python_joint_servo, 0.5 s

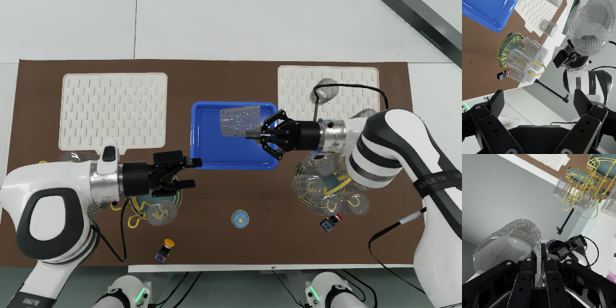R joints 9 8 0 -117 93 102 29, 562 -61 303, 4 100 -8, -90 0 -44, 8. L joints -9 -16 -12 -132 -81 117 -10, 464 68 320, 8 -92 -38, 52 -29 80, 88. Camera 449 -1 856, 12 -2 -99, -1 -100 2
right.servo_j([0.163, 0.137, -0.002, -2.037, 1.626, 1.777, 0.503])
right.gripper.move(0.008)
left.servo_j([-0.149, -0.288, -0.208, -2.300, -1.408, 2.034, -0.181])
left.gripper.move(0.088)

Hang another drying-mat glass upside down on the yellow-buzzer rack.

right.servo_j([0.162, 0.146, 0.013, -2.096, 1.743, 1.717, 0.438])
right.gripper.move(0.000)
left.servo_j([-0.187, -0.026, -0.206, -2.111, -1.661, 1.918, 0.024])
